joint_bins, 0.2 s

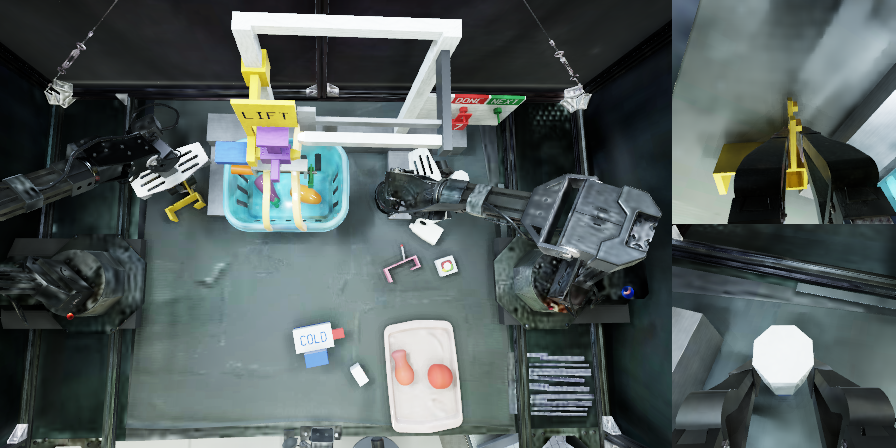R joints -27 22 23 -28 82 -26, 205 -278 61, 17 -69 -71, -97 -24 -1, 33. L joints 49 1 44 2 43 -73, 208 292 35, 1 0 -100, 51 -86 0, 3. Camera 1 -1 899, 14 -3 -99, 0 -100 3

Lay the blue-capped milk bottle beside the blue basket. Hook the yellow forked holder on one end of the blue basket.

130 121 127 129 135 125 0 128 119 126 128 138 127 0
